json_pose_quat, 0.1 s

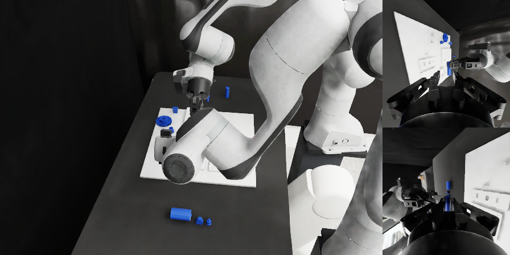R 462 -50 167, -1 86 -51, -1 -51 -86, 13. L 446 19 180, 0 -86 -50, 0 -50 86, 37. Camera 345 798 880, 11 -76 -64, -99 -15 0
{"right": {"position": [0.462, -0.050, 0.167], "rotation": [0.493, -0.870, 0.003, 0.008], "gripper": 0.013}, "left": {"position": [0.446, 0.019, 0.180], "rotation": [0.499, 0.867, 0.002, 0.000], "gripper": 0.037}}

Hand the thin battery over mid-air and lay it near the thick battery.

{"right": {"position": [0.473, -0.046, 0.159], "rotation": [0.501, -0.865, -0.001, 0.002], "gripper": 0.000}, "left": {"rotation": [0.499, 0.867, 0.003, 0.001]}}
